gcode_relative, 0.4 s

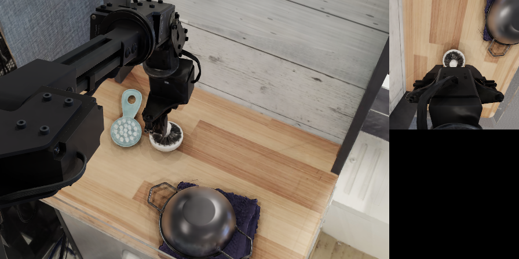R 335 75 67, 1 2 -100, -98 -19 -2, 35. Camera 15 -142 572, 51 28 -82, 48 -88 0

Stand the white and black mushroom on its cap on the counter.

G91 G1 X0.1 Y0.1 Z-12.8 A0.0 B0.0 C0.0 S34.9
